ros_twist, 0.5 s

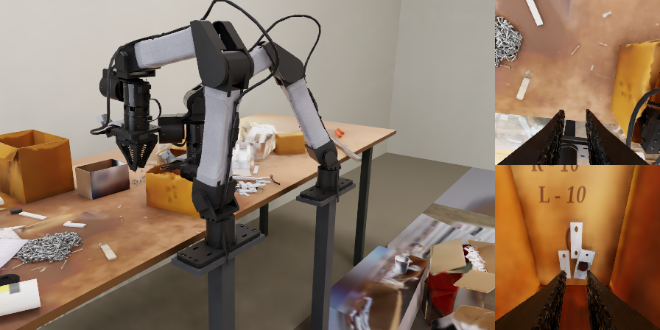R 221 77 42, 0 1 -100, 17 -99 0, 26. L 250 248 157, 8 2 -100, 16 -99 -1, 26. Camera -580 854 454, 60 -74 -29, -78 -63 0

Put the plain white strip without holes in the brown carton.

right_twist: {linear: {x: -0.001, y: 0.000, z: 0.000}, angular: {x: 0.00, y: 0.00, z: 0.00}}
right_gripper: {position: 0.026}
left_twist: {linear: {x: 0.000, y: 0.000, z: 0.000}, angular: {x: 0.00, y: 0.00, z: 0.00}}
left_gripper: {position: 0.026}
